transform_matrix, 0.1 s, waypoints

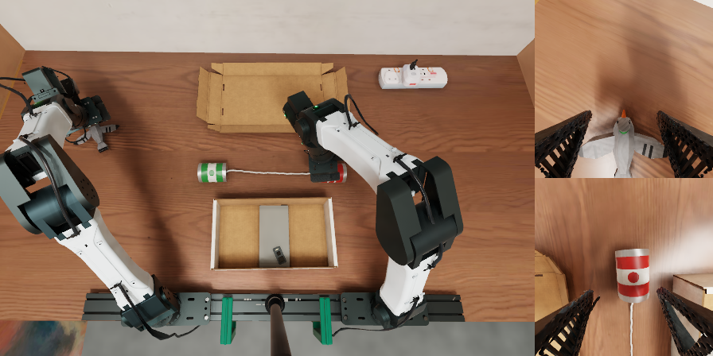R 353 -135 71, 7 -31 -95, -100 -1 -7, 85. L 497 529 47, 46 26 -85, 47 -88 -1, 89. Camera 65 30 790, 32 -1 -95, 0 -100 1
right matrix: -0.006 -0.998 0.067 0.353 -0.951 -0.015 -0.309 -0.135 0.310 -0.065 -0.949 0.071; gripper: 0.085
left matrix: 0.749 0.475 0.461 0.497 0.397 -0.880 0.260 0.529 0.530 -0.012 -0.848 0.047; gripper: 0.089

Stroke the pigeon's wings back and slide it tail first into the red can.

right matrix: -0.007 -0.998 0.063 0.348 -0.953 -0.012 -0.304 -0.135 0.304 -0.062 -0.951 0.067
left matrix: 0.749 0.475 0.462 0.495 0.397 -0.880 0.261 0.527 0.531 -0.011 -0.848 0.027
